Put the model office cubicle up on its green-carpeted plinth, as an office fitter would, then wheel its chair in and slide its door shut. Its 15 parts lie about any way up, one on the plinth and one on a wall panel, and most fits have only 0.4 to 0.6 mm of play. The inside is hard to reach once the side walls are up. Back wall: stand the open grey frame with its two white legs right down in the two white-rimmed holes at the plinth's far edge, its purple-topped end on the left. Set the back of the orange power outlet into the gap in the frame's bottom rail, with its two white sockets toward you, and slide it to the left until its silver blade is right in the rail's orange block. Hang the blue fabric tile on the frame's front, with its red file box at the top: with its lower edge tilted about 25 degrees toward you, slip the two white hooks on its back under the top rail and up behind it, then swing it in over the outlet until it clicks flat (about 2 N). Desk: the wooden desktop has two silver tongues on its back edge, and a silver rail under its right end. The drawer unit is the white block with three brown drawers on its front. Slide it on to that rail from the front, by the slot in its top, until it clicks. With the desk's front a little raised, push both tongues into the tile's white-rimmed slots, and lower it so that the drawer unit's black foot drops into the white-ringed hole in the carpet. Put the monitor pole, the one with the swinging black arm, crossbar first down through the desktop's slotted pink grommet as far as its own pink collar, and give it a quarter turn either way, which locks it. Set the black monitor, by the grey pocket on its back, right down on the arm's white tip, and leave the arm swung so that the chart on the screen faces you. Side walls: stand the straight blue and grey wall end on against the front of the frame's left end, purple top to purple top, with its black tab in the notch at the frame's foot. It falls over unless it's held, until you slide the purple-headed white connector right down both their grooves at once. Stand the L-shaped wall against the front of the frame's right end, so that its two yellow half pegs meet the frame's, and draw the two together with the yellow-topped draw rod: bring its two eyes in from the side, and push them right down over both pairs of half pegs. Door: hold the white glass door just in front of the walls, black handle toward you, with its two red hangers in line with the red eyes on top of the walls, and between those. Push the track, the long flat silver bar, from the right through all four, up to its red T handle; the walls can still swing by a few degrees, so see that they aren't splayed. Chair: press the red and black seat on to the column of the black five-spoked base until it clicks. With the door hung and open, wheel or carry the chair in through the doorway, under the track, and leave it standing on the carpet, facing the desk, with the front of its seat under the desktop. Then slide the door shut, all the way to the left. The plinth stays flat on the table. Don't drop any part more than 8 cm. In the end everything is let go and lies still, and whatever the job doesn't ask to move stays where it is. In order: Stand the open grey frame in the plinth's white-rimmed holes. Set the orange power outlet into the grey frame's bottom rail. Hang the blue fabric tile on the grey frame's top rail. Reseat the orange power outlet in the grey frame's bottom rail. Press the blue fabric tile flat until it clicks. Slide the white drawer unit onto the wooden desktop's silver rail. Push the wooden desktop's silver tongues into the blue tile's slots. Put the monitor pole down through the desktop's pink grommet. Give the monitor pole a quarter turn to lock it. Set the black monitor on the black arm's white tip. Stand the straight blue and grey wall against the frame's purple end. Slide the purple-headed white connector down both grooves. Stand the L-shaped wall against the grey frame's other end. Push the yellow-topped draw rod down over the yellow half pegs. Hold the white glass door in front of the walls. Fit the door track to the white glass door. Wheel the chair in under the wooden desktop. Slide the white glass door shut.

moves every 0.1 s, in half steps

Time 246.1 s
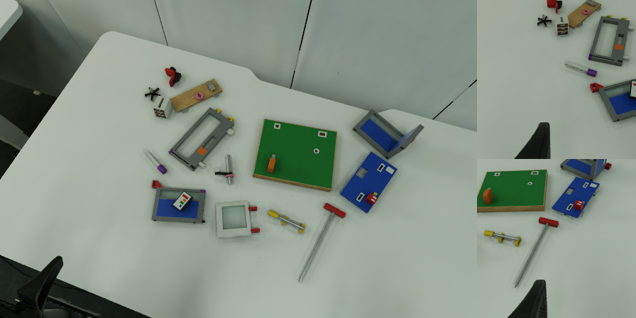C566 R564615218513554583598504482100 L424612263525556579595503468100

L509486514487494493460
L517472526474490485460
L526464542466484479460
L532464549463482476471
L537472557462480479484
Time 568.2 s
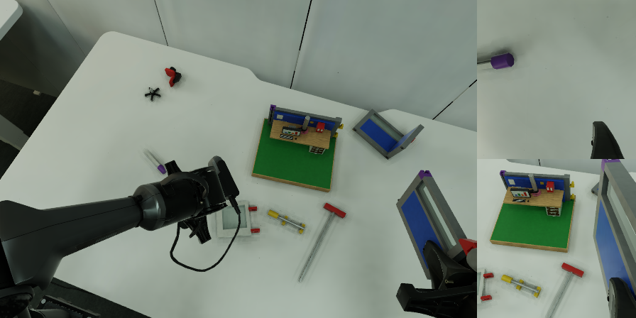C566 R564603263501565576600506494012 L470659291468593517539529413038

L487518512497552522500
L487518512497552522500
L488516514495550523500
L490516514495550523500
L490516514495550523500
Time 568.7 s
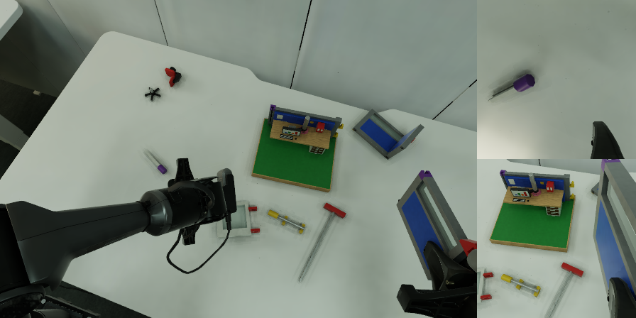C566 R564603263501565576600506494012 L468661294462589525505529404038

L489516512495550523500
L491516511493550523500
L493516511493550523500
L492516513491550524500
L491516518491550526500
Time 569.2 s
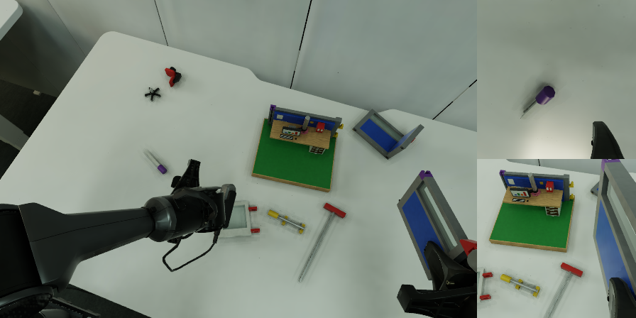C566 R564603263501565576600505494012 L465662296459585533471522407038

L486524534491550526500
L482530548491548526500
L476536562491546524500
L469538567492540521500
L469536562493534519500
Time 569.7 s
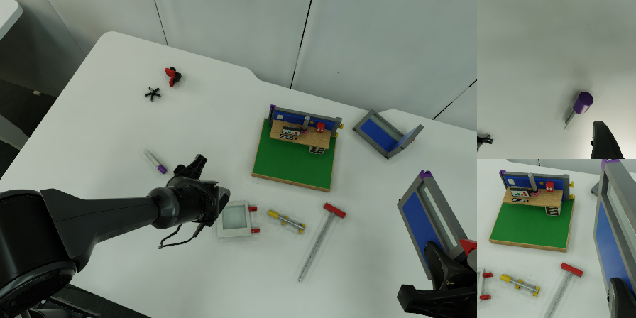C566 R564603263501565576600505494012 L461667307458581541442511419038

L481526540493524513500
L482524531495520512500
L484522528495518510500
L486522528495516510500
L487522525494514508500
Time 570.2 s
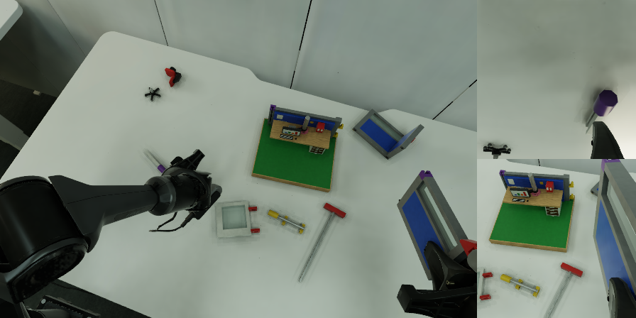C566 R564603263501565576600505494012 L457671313457580542433504426038

L490518522496512508500
L494516521497512505500
L496514520497512505500
L496514520497512505500
L496514520497512505500
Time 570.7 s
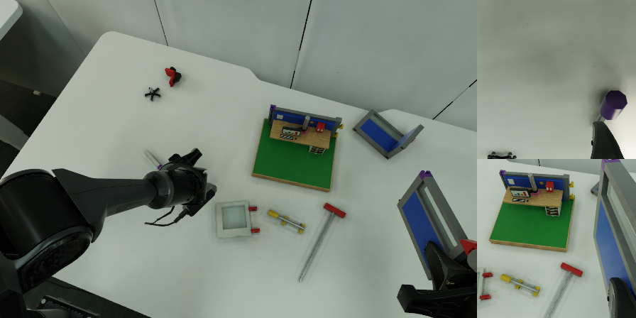C566 R564603263501565576600505494012 L454673316457579543429499429038

L499510517499508503500
L504508511501506502500
L504506507
L506506506
L506506505
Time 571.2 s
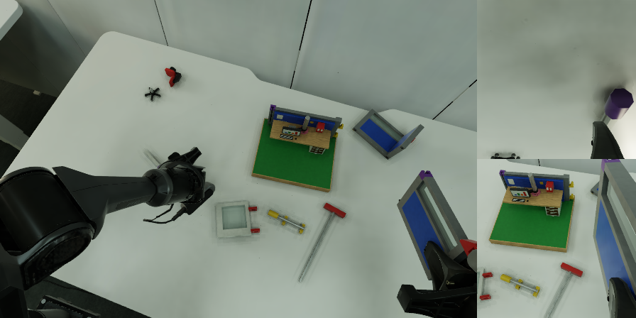C566 R564603263501565576600505494012 L454673317457579543428499431038

L506506505
L504506505
L503502503
hold
hold
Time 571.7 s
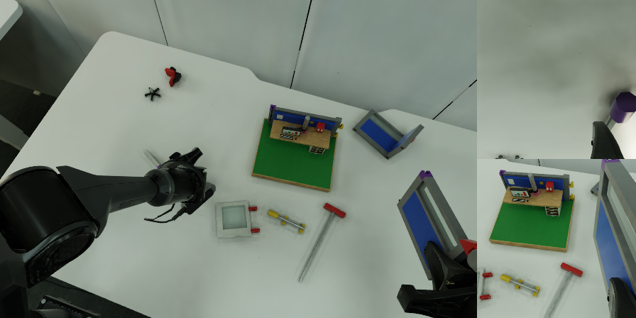C566 R564603263501565576600505494012 L454674318457579544427498432038

hold
L493506504
L488510510
L487516511
L487518511
L488516508
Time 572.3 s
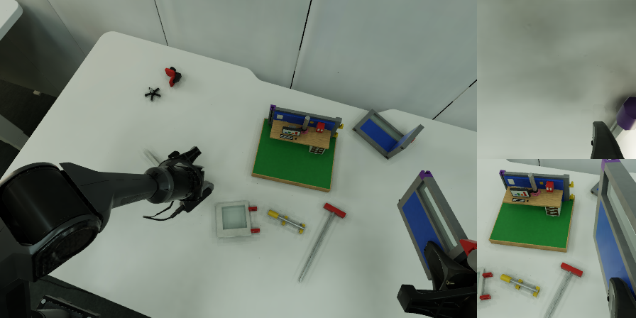C566 R564603263501565576600505494012 L453676319457579544427499432038

L490516507
L490514507
L490514507
L491512505
L494506502
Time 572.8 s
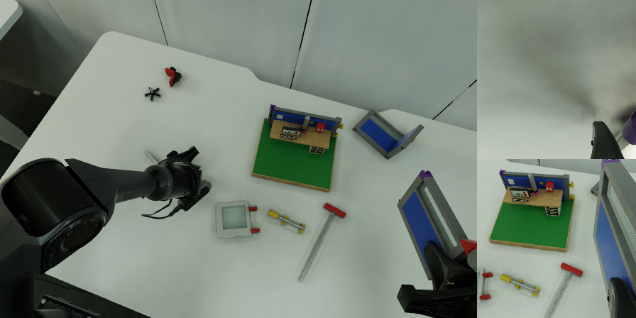C566 R564603263501565576600505494012 L451679321457579544426498432038

hold
hold
hold
hold
L497502499500500500462
L497502499500500500462
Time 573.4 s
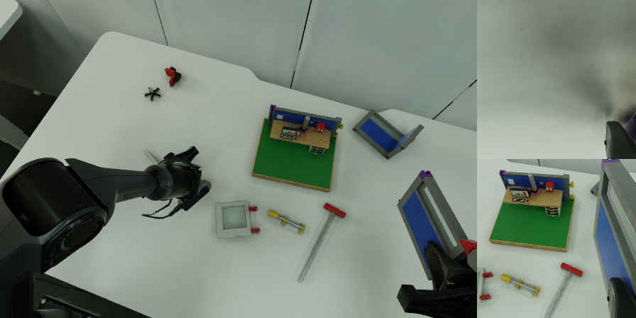C566 R564603263501565576600505494012 L451679321458579545427499432018

L497500499500500500478
L497502499500500500486
L497502499500500500486
L497500497500500500486
hold
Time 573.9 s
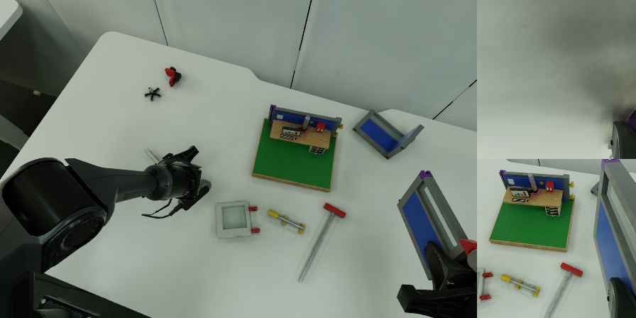C566 R564603263501565576600505494012 L451679321458579545427499432015

hold
hold
hold
hold
hold
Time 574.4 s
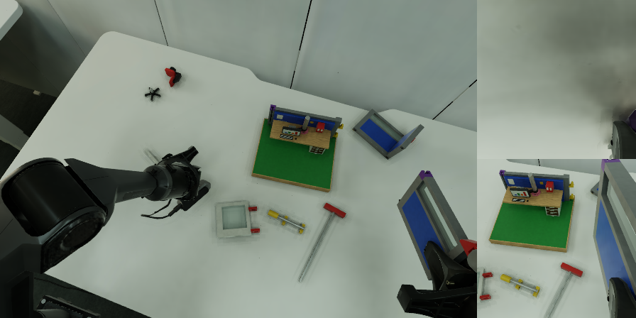C566 R564603263501565576600505494012 L451679321458579545426499432015

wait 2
L506484500
L511468501501502497490
L518460498505498496490
L522458497508496493490
L533464492513488489490
L542470487517484486490
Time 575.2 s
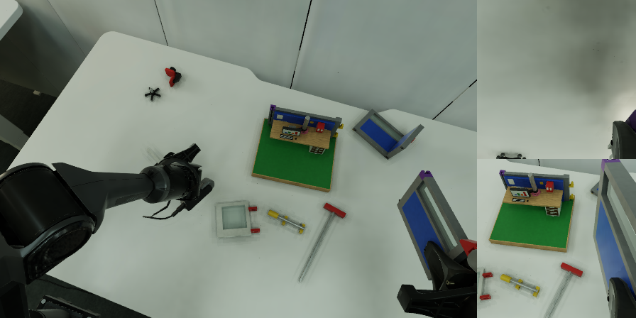C566 R564603263501565576600505494012 L455675320461579546429505430015

L553472487521476479490
L560470491523472474490
L563466507526468469490
L565464519527466466490
L562462531525466465490
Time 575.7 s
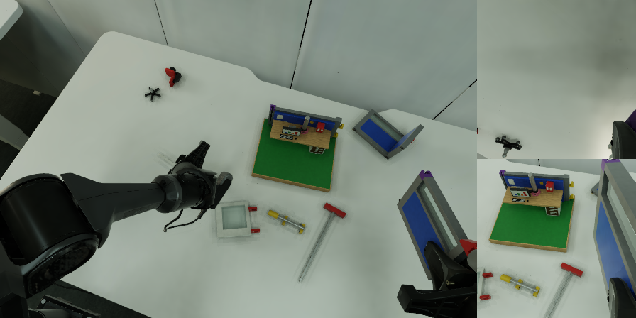C566 R564603263501565576600505494012 L465672318466580550446527420015

L560464536525466465490
L558466536523466466490
L557468534523468466490
L556468532520468464490
L556470531518468465490
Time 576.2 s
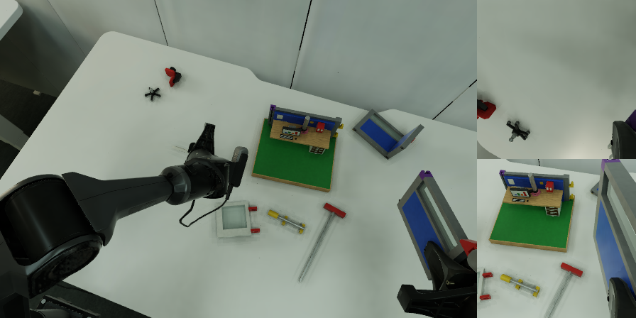C566 R564603263501565576600505494012 L476667325474580555474549417015

L558468530518468463490
L558468530518468463490
L558466530517470461490
L560464529517470461490
L562462529515470460490
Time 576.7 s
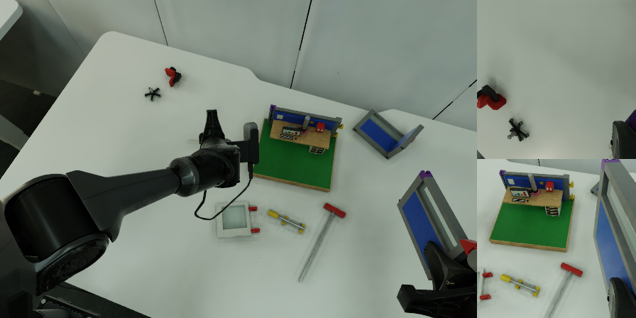C566 R564603263501565576600505494012 L485662330481579558506560420015

L563462528515470460490
L561460527514470458490
L558460526514470458490
R481514519499498509490 L553462523513474462490
R461528537499494515490 L550464520510478465490
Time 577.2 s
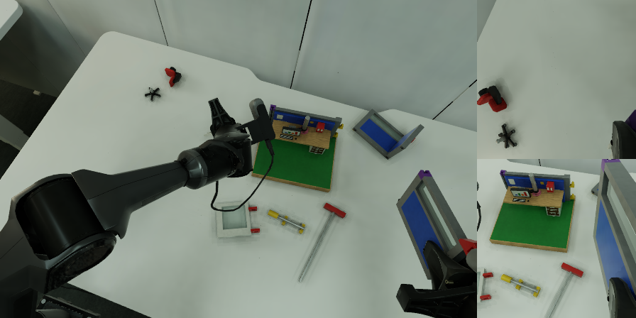C566 R563603264500565576600506495012 L494656335489578562537561430015

R447540552498492521490 L547466517509480468490
R440552557497492524490 L545466517509482468490
R439560553496494527490 L545464517509482468490
R440560550494496527490 L547464517509482468490
R440560550495498525490 L547462517509482468490
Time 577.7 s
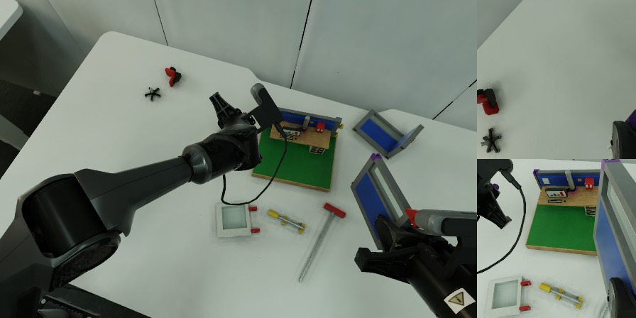C566 R553611273487566574598521498012 L499652338494577564555556438015

R440560550497498522490 L547462515509482468490
R440560548498500521490 L547462515509484468490
R442558548500502519490 L546460513507484468490
R440556548502504518490 L544460513506484467490
R442554548503506516490 L544458513506484467490
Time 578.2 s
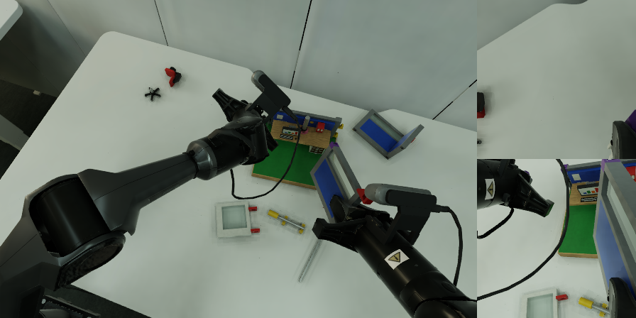C566 R541622284478564574594535498012 L505647341500575567572546448015

R446558547504510511490 L544458513506484467490
R449564544504512507490 L544458513506484467490
R451566543502514508490 L545456511506484467490
R454570540502516499490 L545456511506484465490
R460572540504518492490 L543454509506484465490
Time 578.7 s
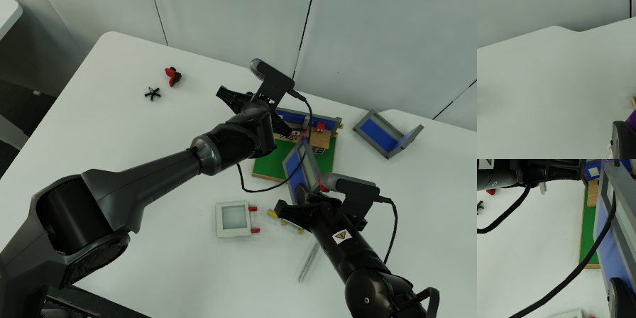C566 R528636294480560577591541491012 L511641344506572569587530461015

R463568541507518487490 L543454509506484465490
R461560544511516482490 L541454510506486467490
R456556546514512477490 L540456508504486467490
R454554546513508475490 L538456509504488467490
R454554548514508472490 L536460507504490472490
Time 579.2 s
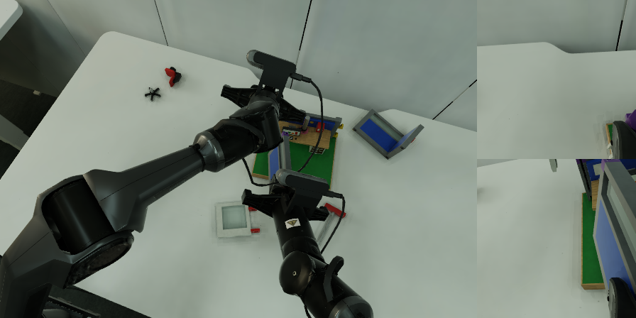C566 R519649304495556583594530486012 L516636346512569571595513472015

R454554548518508469490 L533466506504492473490
R464544539516508472490 L531470505503494478490
R470544543518510469490 L530494509505496482490
R476544550519514467490 L530512516503496484490
R486532534515510474490 L526510515505498488490
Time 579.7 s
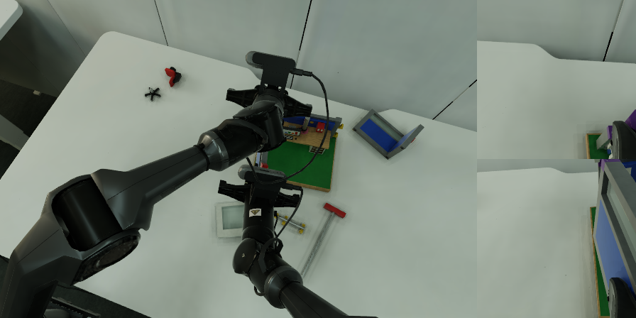C566 R512659314510545589598513482012 L519638347515568572597502477015

R493530525512510477490 L518496511506500492490
R496528527512510479490 L514480510506502494490
R501530531511508482490 L511472509507502496490
R508530527508506485490 L511474507507502496490
R512526524503504489490 L511474507507502496490
